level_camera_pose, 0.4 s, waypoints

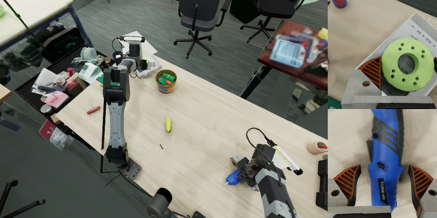R 371 787 91, 17 98 9, 51 -1 -86, 85. L -141 755 783, 16 71 69, 98 -3 -19, 91. Camera 807, 0 87 49, 100 0 0
R593697273517598509551499414085 L465689446516571569598497481091

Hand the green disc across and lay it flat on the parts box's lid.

R593697273517598509551499414081 L465689445516571568598496481056
